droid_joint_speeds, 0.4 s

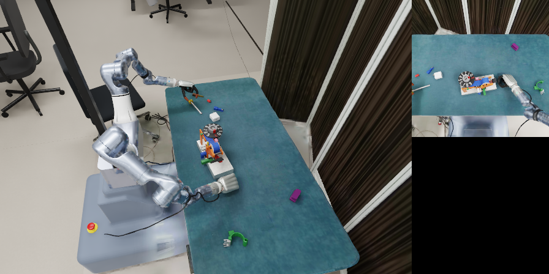R joints 40 -97 13 -61 -76 39 19, 439 -153 18, -16 83 -53, 98 19 -1, 0, tips -16 102 95, -37 108 127, -34 77 77, -48 82 64, -65 80 58. L joints -10 -75 -16 -61 96 51 -42, 372 455 81, 22 -66 -72, 97 22 9, 52, tips -4 92 125, 11 132 148, 13 82 71, 32 78 72, 49 80 66. Camera 225 -829 1142, 12 65 -75, 98 -19 -1

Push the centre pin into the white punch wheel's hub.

[0.00, 0.00, 0.00, 0.00, 0.00, 0.00, 0.00, 1.00, 0.000, 0.000, 0.000, 0.000, 0.000, 0.000, 0.000, 0.000, 0.000, 0.000, 0.000, 0.000, 0.000, 0.000, 0.000, -0.03, -0.14, 0.14, 0.36, -0.09, -0.01, -0.39, 0.53, 0.000, 0.000, 0.000, 0.000, 0.000, 0.000, 0.000, 0.000, 0.000, 0.000, 0.000, 0.000, 0.000, 0.000, 0.000]
